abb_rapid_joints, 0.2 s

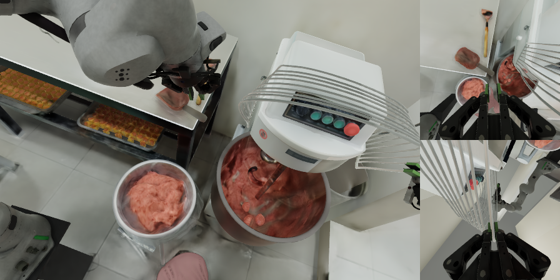R joints 34 -36 -75 -147 56 83 29, 348 -473 1012, 13 97 20, -87 21 -44, 10. L joints -23 -18 -23 -125 4 131 -58, 400 76 995, 41 -16 -90, 13 -96 23, 22. Camera -14 7 1423, 56 0 -83, 24 -96 16
T_ROB_R: MoveAbsJ [34.1,-36.0,-74.8,-146.5,55.7,83.1,28.6], vmax, fine, tool0;
T_ROB_R: g_MoveTo 9.8;
T_ROB_L: MoveAbsJ [-22.9,-18.5,-23.2,-124.9,3.9,131.4,-57.8], vmax, fine, tool0;
T_ROB_L: g_MoveTo 22.0;

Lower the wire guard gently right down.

T_ROB_R: MoveAbsJ [42.9,-36.4,-87.2,-147.6,47.1,83.4,11.0], vmax, fine, tool0;
T_ROB_R: g_MoveTo 0.0;
T_ROB_L: MoveAbsJ [-22.9,-18.4,-23.2,-124.8,3.9,131.3,-57.8], vmax, fine, tool0;
T_ROB_L: g_MoveTo 21.6;
